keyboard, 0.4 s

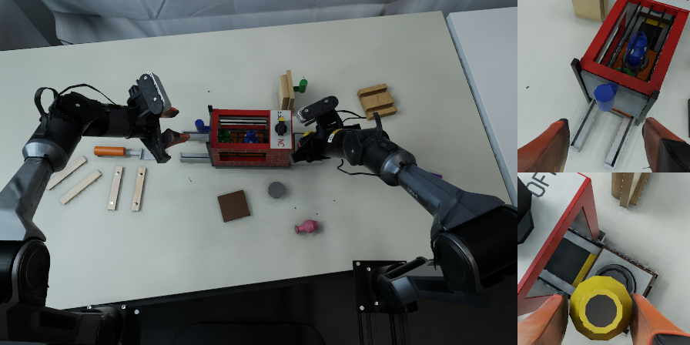R 137 763 343, -26 87 42, 89 5 45, 38. L -151 691 343, 60 74 31, 42 4 -91, 50. Camera 869, 2 94 33, 100 -2 0

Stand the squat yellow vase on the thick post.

R> a1 f10 w8 q1 l1 x11 L> d2 f7 w5 k1 e1 l1
